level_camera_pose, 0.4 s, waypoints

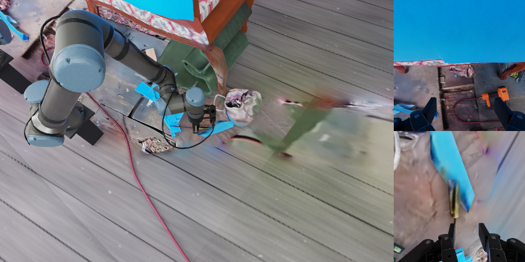R -30 1073 483, 0 100 0, 0 0 -100, 40. L -966 539 1164, 27 89 38, 82 0 -58, 88. Camera 1188, -2 92 39, 100 3 0
R492768371500600500500500400040 L258635541527589538582500442088

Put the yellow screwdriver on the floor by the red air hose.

R497773378500600500504500400040
